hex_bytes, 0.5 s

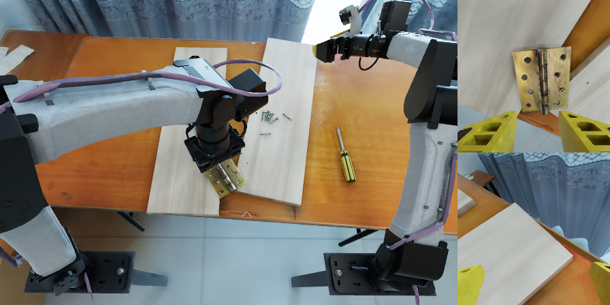R 289 548 657, -67 44 60, 73 21 66, 94. L -28 520 252, 1 100 4, 88 -2 47, 37. Camera 620, 0 89 46, 100 0 0

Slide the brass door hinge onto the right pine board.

7EB86C8A085E8377D700079C86C8688107C57BE9DC
